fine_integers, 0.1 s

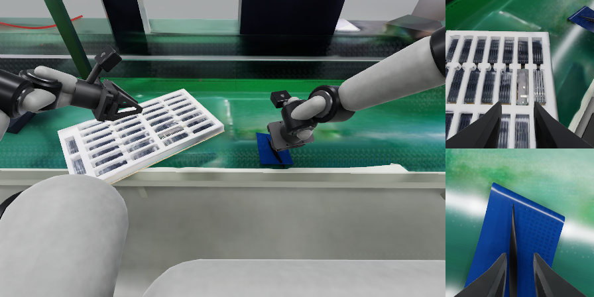R 501 -96 34, 48 11 -87, 25 -97 2, 25. L 517 273 140, 48 -65 -59, -81 -59 0, 31. Base. Camera 64 59 457, 70 0 -72, 0 -100 1
50054,-9621,3407,-29667,-3803,-7913,2532,51719,27339,14045,22183,-11254,11241,3074,0,0,0

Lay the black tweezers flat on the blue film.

50096,-10382,6078,-29729,-3812,-7959,2618,51726,27345,14058,22197,-11258,11245,3218,0,0,0
